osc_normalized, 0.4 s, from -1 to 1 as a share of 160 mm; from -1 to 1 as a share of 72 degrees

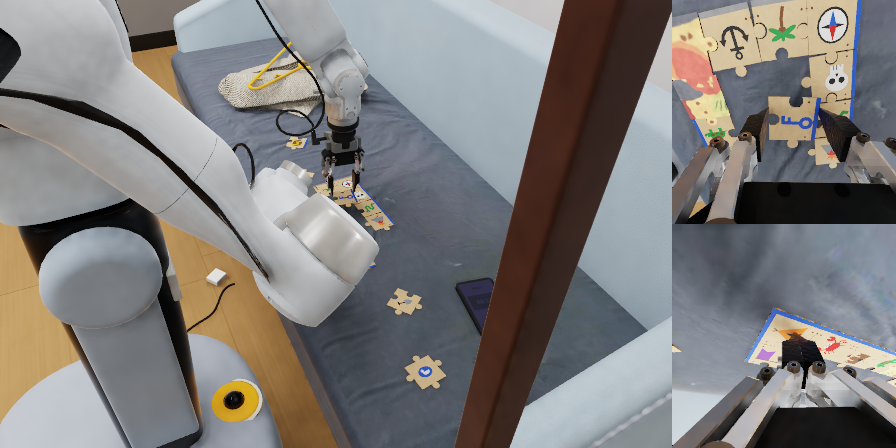R 397 84 11, 42 22 -88, -47 88 0, 0. L 504 274 44, 0 0 -100, 99 -13 0, 50. Camera 81 -682 823, 30 70 -64, 92 -40 -1

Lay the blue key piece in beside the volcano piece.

[0.000, 0.000, 0.000, 0.000, 0.000, 0.000, 1.00, 0.111, -0.261, -0.009, 0.002, -0.003, 0.046, 0.19]
